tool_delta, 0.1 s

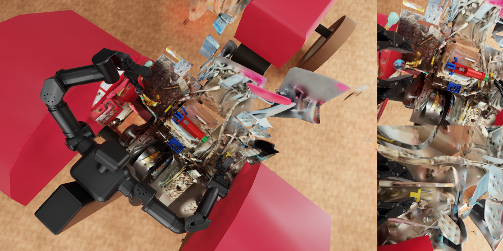R 270 1480 -12, 32 82 47, 84 -2 -55, 39. L -256 1097 411, 21 97 -13, -42 -3 -91, 52. Camera 1586, 0 99 15, 100 0 0

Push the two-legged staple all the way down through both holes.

R487508516498500506499 L500500500500500500501
